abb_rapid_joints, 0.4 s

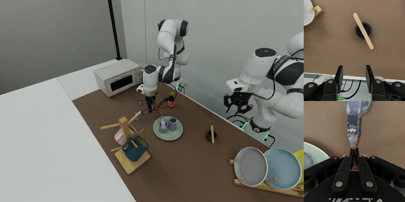R joints 16 14 9 -116 -3 130 52, 535 -166 64, 1 -1 -100, -41 -91 1, 6. L joints -9 -43 -17 -145 -11 104 -19, 307 268 231, 0 0 -100, 8 -100 0, 39. Camera 993 370 787, -49 -56 -66, -75 66 0
T_ROB_R: MoveAbsJ [15.6,13.6,8.6,-116.3,-3.4,130.0,51.5], vmax, fine, tool0;
T_ROB_R: g_MoveTo 6.4;
T_ROB_L: MoveAbsJ [-8.9,-43.4,-16.8,-144.7,-11.4,103.7,-19.5], vmax, fine, tool0;
T_ROB_L: g_MoveTo 39.5;

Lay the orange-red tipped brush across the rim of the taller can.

T_ROB_R: MoveAbsJ [18.5,9.5,14.6,-110.8,-6.2,118.5,25.2], vmax, fine, tool0;
T_ROB_R: g_MoveTo 0.0;
T_ROB_L: g_MoveTo 40.1;
